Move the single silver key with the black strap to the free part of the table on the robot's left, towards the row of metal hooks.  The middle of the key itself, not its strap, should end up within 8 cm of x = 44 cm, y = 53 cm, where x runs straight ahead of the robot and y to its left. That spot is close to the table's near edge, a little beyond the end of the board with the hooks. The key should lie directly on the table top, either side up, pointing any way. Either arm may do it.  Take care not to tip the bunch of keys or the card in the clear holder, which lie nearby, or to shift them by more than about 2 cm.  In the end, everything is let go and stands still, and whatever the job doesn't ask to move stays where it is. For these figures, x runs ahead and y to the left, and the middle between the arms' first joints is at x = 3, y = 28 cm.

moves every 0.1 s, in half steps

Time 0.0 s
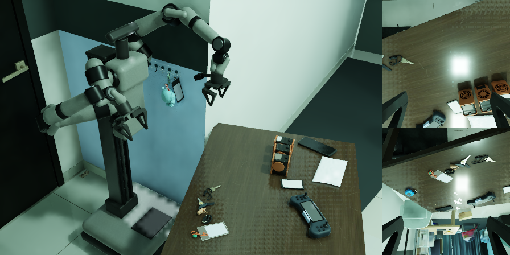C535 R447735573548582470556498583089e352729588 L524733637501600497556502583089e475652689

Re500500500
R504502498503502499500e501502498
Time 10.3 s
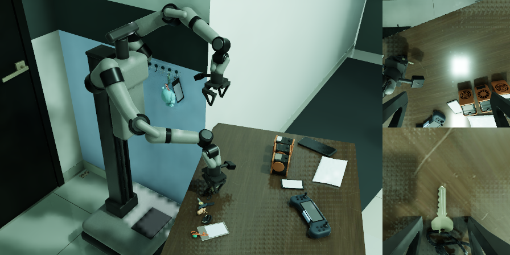C535 R523814580501600500558500418048e444734591 L524733637501600497556502583089e475652689

R500500500500500500462
R500500500500500500462
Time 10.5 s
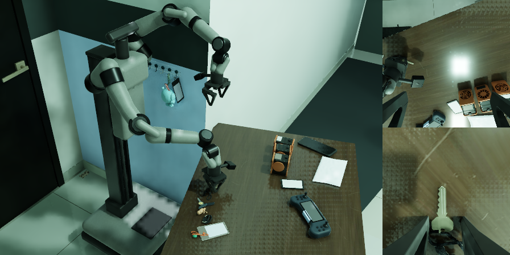C535 R523814580501600500558500418028e444734591 L524733637501600497556502583089e475652689

R500500500500500500476
R500500500500500500489
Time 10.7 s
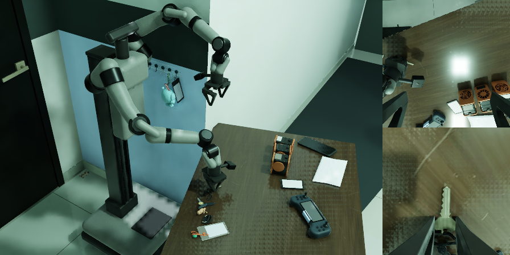C535 R523814580501600500558500418022e444734591 L524733637501600497556502583089e475652689

R500500500500500500489
R500500500500500500489
R500496500
R500490500
R500482500
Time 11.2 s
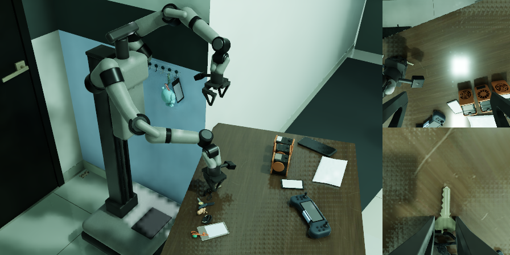C535 R523814580501600500558500418022e444734590 L524733637501600497556502583089e475652689

R500474500
R498468503
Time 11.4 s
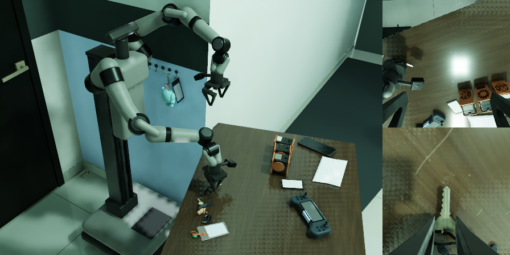C535 R524811580502600500558499419022e444733590 L524733637501600497556502583089e475652689

R498468508
R497480505
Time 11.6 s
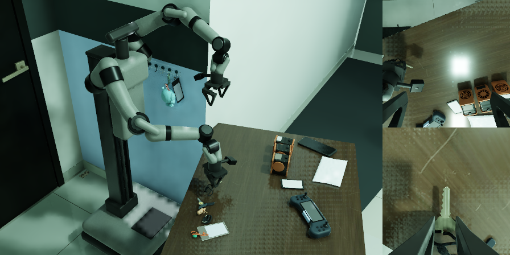C535 R524808581502600500558499419022e444732589 L524733637501600497556502583089e475652689

R496492502
R493502500
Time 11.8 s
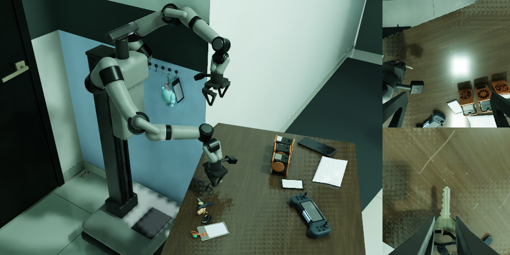C535 R524807580502600500558499419022e444731589 L524733637501600497556502583089e475652689

R492502502
R493502503
R493502503
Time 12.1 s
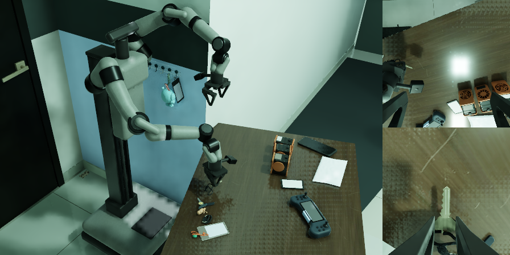C535 R524808581501600500558499418022e443731589 L524733637501600497556502583089e475652689

R496502500
R497500501
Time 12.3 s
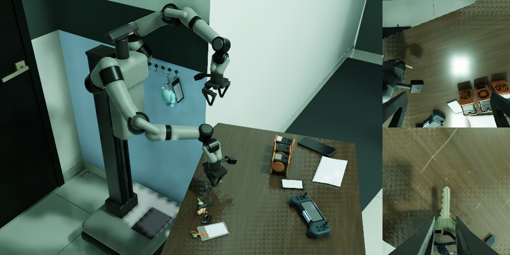C535 R523808581501600500558499418022e443731589 L524733637501600497556502583089e475652689

hold
hold
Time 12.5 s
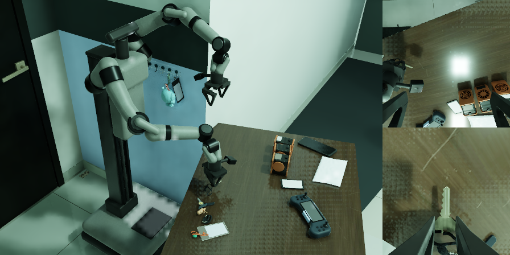C535 R523808581501600500558500418022e443731589 L524733637501600497556502583089e475652689

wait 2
R506500525500498500490
R511500551499494502490
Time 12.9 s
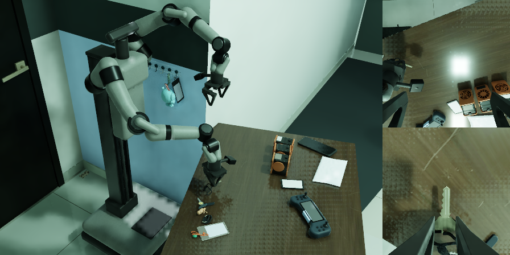C535 R523808582500600500558500418022e444731589 L524733637501600497556502583089e475652689

R517500573500488500490
R524498582501484498490
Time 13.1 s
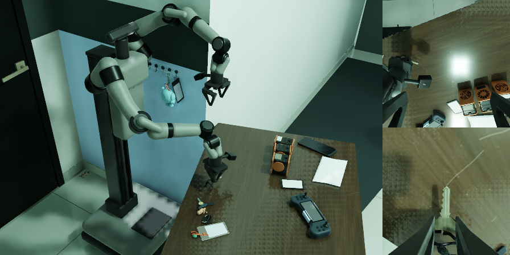C535 R524808590500600500561500421022e446732591 L524733637501600497556502583089e475652689

R522498576501484498490
R513500545498490499490
